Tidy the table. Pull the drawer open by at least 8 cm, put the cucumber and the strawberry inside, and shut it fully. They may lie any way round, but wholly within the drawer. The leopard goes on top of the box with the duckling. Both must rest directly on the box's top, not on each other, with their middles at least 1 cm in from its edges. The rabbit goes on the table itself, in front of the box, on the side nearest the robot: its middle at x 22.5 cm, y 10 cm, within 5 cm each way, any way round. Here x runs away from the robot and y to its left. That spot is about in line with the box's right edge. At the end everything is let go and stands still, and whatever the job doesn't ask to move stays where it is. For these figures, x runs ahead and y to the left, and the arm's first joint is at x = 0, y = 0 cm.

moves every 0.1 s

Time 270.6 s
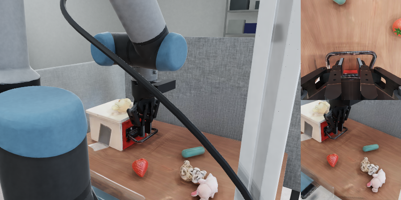C517 R495575411500600500440500420025

R513510488
R515506487
R517504485
R518502485
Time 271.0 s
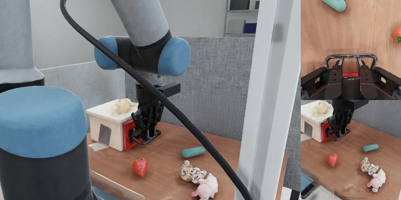C517 R498577408500600500441500420025

R518502484
R518501485
R518500485
R518500485
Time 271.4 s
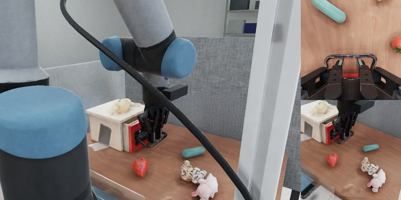C517 R503577405500600500441499420025

R518500485
R519500484
R519500484
R519500484
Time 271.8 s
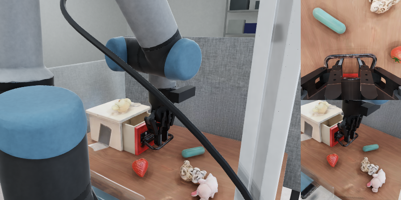C517 R507577402500600500441499420025

R518500485
R518500485
R518500485
R518500485
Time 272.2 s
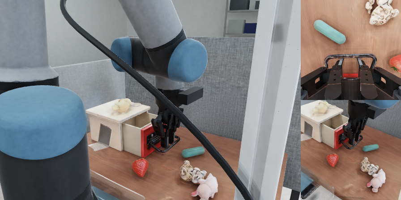C517 R511577399500600500441499420025

R518500485
R514500488
R512500490
R509500491
